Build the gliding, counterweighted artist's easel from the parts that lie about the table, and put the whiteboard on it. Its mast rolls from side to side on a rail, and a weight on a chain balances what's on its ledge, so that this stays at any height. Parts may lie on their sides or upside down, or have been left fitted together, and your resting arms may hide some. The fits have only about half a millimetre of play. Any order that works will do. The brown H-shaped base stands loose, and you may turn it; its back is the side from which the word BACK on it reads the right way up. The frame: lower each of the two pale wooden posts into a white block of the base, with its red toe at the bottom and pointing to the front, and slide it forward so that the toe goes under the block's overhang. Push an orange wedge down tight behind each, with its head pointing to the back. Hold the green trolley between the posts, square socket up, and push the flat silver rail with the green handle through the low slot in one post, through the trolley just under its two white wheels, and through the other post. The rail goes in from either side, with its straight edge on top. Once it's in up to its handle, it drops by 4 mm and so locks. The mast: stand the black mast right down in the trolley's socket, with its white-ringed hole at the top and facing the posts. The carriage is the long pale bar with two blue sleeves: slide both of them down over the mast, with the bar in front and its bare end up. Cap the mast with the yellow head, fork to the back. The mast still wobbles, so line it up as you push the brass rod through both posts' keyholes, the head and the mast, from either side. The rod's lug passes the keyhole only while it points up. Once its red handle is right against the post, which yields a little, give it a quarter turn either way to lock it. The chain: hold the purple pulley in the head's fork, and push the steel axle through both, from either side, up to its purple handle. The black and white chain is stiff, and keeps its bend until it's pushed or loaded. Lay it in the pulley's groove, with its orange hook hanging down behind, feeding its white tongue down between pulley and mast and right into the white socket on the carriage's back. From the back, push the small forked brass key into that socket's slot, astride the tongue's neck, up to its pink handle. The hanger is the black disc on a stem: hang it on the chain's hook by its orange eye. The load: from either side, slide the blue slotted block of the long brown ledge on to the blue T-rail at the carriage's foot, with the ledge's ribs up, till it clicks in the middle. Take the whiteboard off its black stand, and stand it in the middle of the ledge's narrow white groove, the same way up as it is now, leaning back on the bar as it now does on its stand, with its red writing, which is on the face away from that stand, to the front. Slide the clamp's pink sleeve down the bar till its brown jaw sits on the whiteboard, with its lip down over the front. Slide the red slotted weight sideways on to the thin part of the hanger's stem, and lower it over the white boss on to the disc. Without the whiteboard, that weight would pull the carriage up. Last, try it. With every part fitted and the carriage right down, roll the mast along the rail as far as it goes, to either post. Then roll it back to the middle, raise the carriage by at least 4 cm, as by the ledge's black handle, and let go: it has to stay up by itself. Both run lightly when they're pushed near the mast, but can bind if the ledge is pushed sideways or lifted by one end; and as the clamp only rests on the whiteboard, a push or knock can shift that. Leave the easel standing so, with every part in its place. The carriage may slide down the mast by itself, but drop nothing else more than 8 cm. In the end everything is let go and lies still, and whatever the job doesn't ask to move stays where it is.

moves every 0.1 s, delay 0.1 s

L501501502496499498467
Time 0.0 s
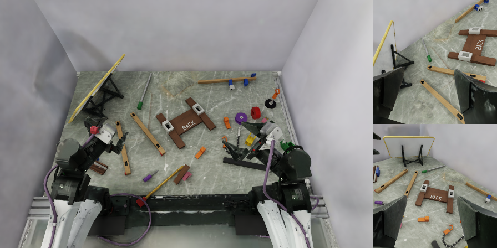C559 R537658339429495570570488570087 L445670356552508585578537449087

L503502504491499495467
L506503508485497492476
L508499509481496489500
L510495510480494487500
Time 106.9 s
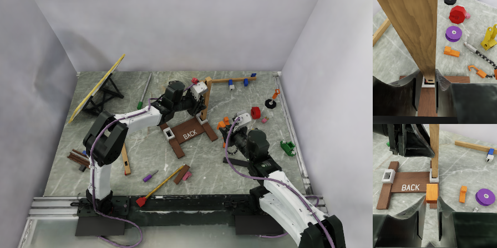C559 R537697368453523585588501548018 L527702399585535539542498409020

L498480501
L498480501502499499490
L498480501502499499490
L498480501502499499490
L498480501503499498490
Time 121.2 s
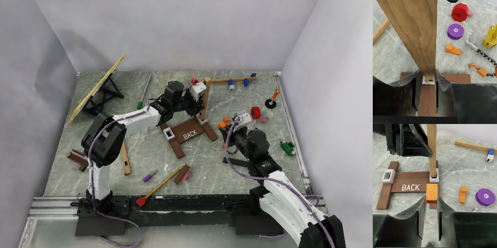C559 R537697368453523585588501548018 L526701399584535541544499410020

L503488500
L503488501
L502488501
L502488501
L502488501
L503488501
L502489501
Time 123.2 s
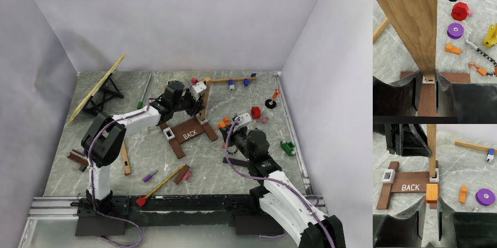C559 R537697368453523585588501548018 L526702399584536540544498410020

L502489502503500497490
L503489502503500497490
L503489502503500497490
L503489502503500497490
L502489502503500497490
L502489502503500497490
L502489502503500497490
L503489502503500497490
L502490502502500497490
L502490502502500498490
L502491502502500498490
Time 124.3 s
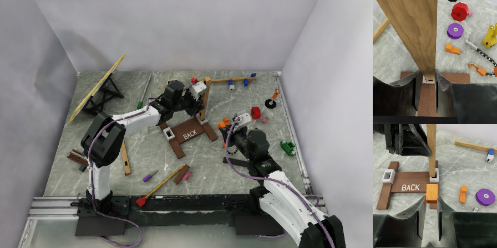C559 R537697368453523585588501548018 L526701399584535541544499410020

L503491502502500498490
L502491502502500498490
L502491502502500498490
L502491502502500498490
L502493501502500498490
L503495501502500498490
L503496501502500498490
L502496501502500498490
L502496501502500498490
L502496501502500498490
L502496501
L502497501
L502497501
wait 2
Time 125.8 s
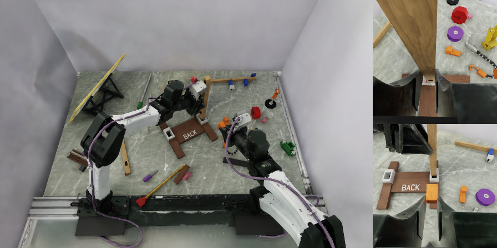C559 R537697368453523585588501548018 L526699400585534541544499410020

L501502499
L501502499
L500502499
L500502499
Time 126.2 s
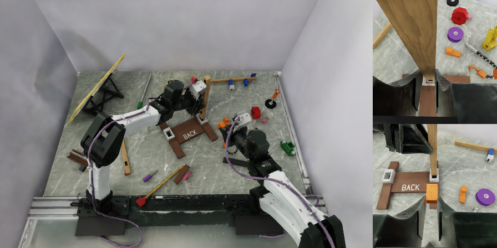C559 R537697368453523585588501548018 L527699400585533541544500410020

L500503499
L500503498
L500503498
L500503499
L500503498
L500503498
L500503498
L500503499
L500503498
L500503498
L500503498
L500503498
L500503498
L500503498
L500503498
L500502499
hold
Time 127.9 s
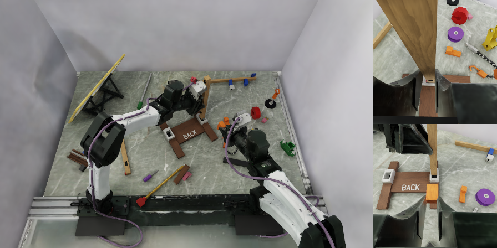C559 R537697368453523585588501548018 L526700400585533541544500410020

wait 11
L501500500
hold
hold
hold
hold
hold
L500502500
L500504500
L500506500
L500508500
L500511500
L500513499
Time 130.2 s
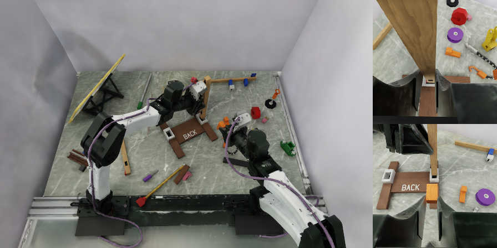C559 R537697368453523585588501548018 L527699400585532542544500410020

L500513499
L500513499
L500512499
L499513500
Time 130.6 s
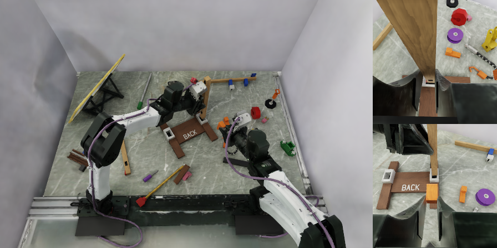C559 R537697368453523585588501548018 L527699399585531542544501410020

L499512500
L499512500
L499512500
L499512500
L499511500
L499511500
L499511500
L500511500
L499510500
L500510500
L500510500
L499510500
L499510500
L500510500
L500510500
L500510501
L500510501
L500510501
L500510501
L500510501
L500510501
L500509500
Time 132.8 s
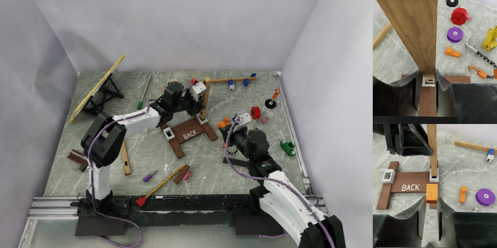C559 R537697368453523585588501548018 L527700399585532541544500410020

L499507500
L499504500
hold
hold
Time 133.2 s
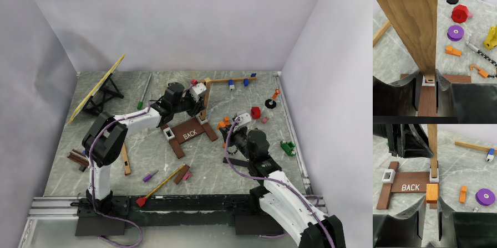C559 R537697368453523585588501548018 L527702399585533541544500410020

L499504500
L499506500
L499508500
L499510501
L500510501
L500509501
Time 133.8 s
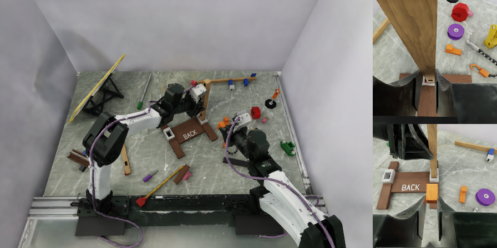C559 R537697368453523585588501548018 L527704399585533541544500410020

L499508501
L499508501
L499508501
L499509501
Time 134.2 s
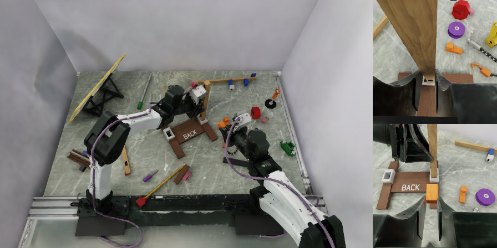C559 R537697368453523585588501548018 L527707399585533541544500410020

L499506501
L499503501
hold
hold
